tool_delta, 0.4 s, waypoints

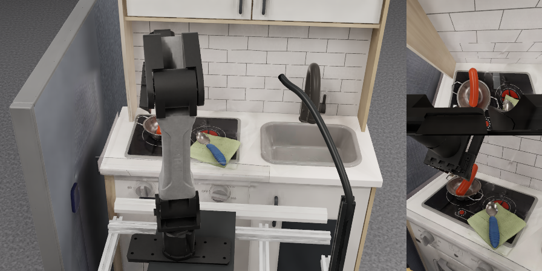R -94 755 1208, -6 69 72, 100 9 0, 60. Camera 914, 0 56 83, 100 0 0

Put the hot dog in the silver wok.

R500495478502492504501
